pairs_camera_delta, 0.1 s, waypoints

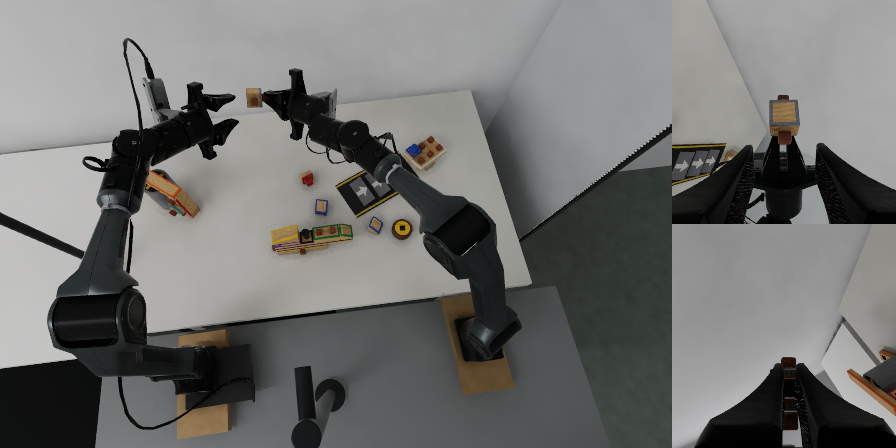R -140 -271 800, -83 -39 41, -6 78 62, 13. L -213 -225 740, 52 -54 66, 3 -76 -64, 48. Camera 908, -2 -37 -93

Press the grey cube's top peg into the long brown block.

R: position x=-10 y=+9 z=-12 rotation rx=+1.4 ry=-1.2 rz=-3.9 grip=-13 | L: position x=+0 y=+0 z=-1 rotation rx=+0.0 ry=+0.0 rz=-0.1 grip=+1
